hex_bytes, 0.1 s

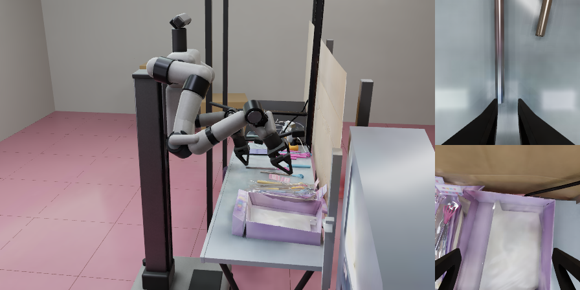R 246 587 1399, 55 83 -5, -11 1 -99, 89. L 136 793 1932, 30 95 -5, -12 -2 -99, 19. Base. Camera 828, 0 34 94, 100 0 0

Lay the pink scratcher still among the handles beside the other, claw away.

8008008008008008000228956ED78F82D807816C82800800800
